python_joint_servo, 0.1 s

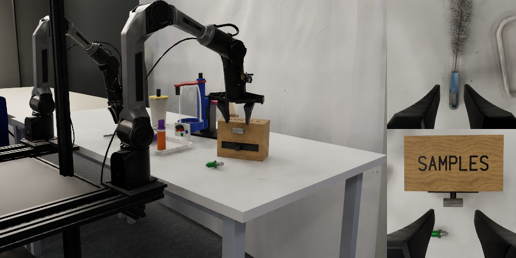R joints -16 94 -66 15 52 -43, 359 -309 136, 30 14 -94, 43 -90 0, 57. L joints -5 94 -50 -15 48 21, 283 250 62, 6 -16 -99, -24 -96 14, 35. Camera -523 -1103 349, 65 73 -20, 75 -66 0
right.servo_j([-0.277, 1.641, -1.146, 0.257, 0.903, -0.742])
right.gripper.move(0.057)
left.servo_j([-0.092, 1.639, -0.876, -0.264, 0.830, 0.366])
left.gripper.move(0.035)

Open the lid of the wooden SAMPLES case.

left.servo_j([-0.101, 1.639, -0.875, -0.276, 0.837, 0.370])
left.gripper.move(0.036)
